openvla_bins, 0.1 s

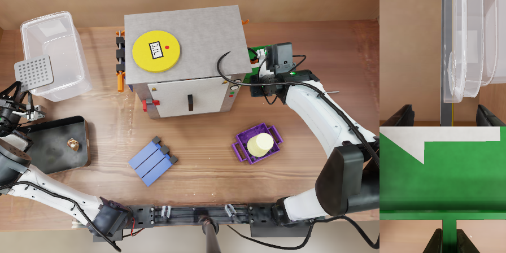R 236 -143 743, 2 -19 98, 99 -12 -4, 8. L -569 -131 749, 19 -94 29, 1 29 96, 45. Camera 783, -1 -30 -96

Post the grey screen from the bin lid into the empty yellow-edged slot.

128 128 128 128 128 128 0 128 128 128 128 128 128 106
